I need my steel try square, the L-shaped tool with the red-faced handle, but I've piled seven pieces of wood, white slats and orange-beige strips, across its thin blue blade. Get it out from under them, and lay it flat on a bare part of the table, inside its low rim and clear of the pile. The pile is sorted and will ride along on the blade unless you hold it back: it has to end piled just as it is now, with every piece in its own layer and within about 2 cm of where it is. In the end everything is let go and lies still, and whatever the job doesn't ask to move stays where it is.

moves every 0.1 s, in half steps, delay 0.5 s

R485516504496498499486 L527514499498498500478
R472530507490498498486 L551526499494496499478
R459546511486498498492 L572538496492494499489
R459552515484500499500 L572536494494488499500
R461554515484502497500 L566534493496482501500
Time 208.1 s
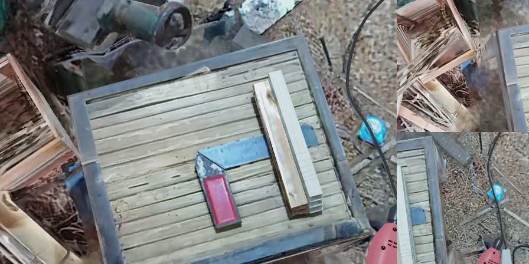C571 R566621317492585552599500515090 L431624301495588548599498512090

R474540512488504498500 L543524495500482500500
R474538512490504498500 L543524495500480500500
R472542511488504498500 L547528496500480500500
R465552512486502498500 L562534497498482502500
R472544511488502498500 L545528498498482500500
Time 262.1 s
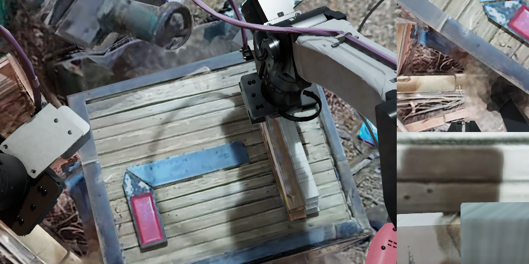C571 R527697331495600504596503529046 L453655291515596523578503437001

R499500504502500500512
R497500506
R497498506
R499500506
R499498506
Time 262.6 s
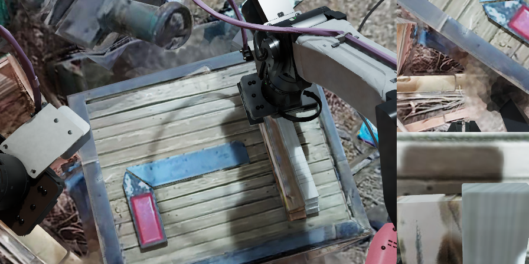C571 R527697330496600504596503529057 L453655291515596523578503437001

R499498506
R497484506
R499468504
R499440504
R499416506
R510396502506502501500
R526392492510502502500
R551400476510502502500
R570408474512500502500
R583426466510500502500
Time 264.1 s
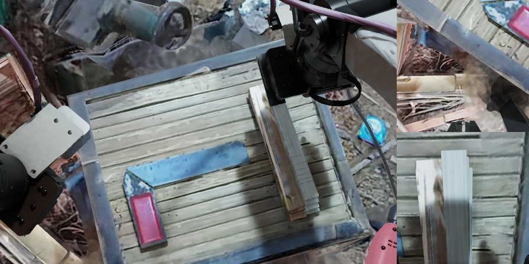C571 R534670330491598517596504527063 L453655291515596523578503437001

R515500484500490502500
R508504489498492502500
R510502492500494502500
R513496496504496503500
R511496494
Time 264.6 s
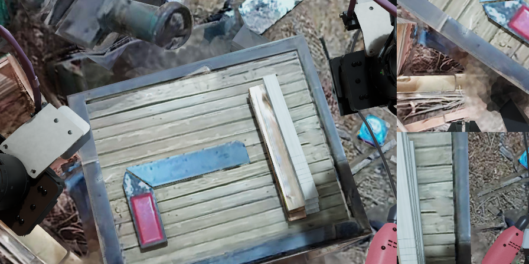C571 R552658323492596526597502524063 L453655291515596523578503437001

R505498497
hold
R498506502
R498506502
R498506502
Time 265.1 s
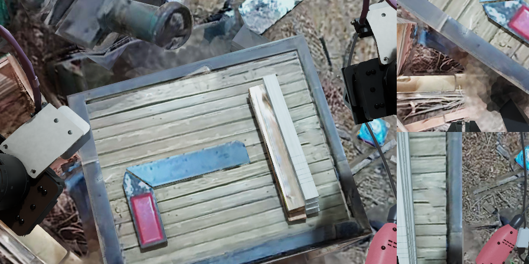C571 R555657321491596527596502527063 L453655291515596523578503437001

R498506502
R498506502
R500506502
R500504502
R500504502
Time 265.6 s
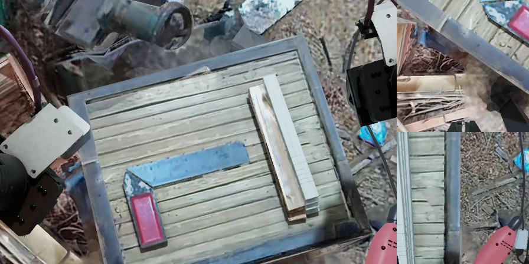C571 R555656321490596527596502528063 L453655291515596523578503437001

R500504502
hold
hold
hold
hold
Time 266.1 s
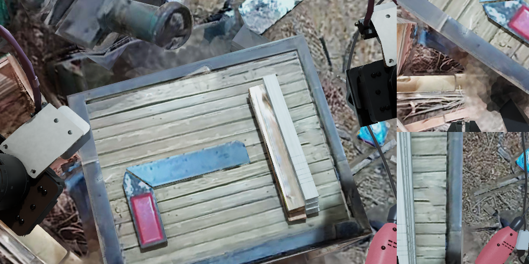C571 R555656321489596527596503529063 L453655291515596523578503437001

L500500500500500500540
L500500500500500500540
L500500500500500500540
L500500500500500500520
L500500500500500500510
hold
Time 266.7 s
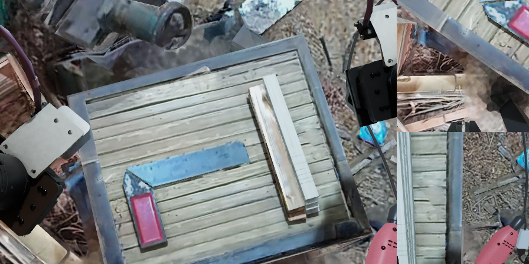C571 R555657321489596526596503529063 L453655291515596523578503437010

hold
hold
hold
hold
hold
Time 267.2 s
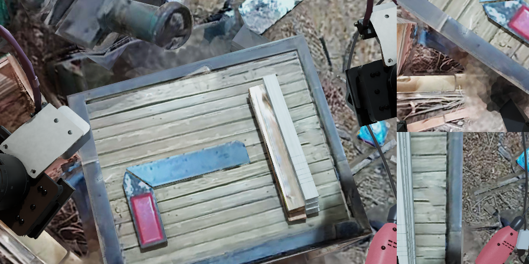C571 R555657321489596527596503529063 L453655291515596523578503437059

hold
hold
hold
hold
hold
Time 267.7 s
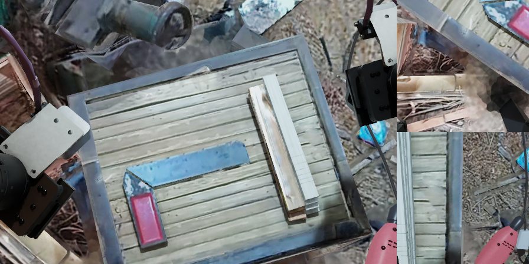C571 R555657321489596527596503529063 L453655291515596523578503437059

hold
hold
hold
hold
hold
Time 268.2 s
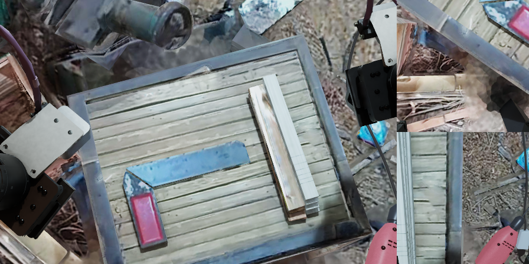C571 R555657321489596527596503529063 L453655291515596523578503437059

done
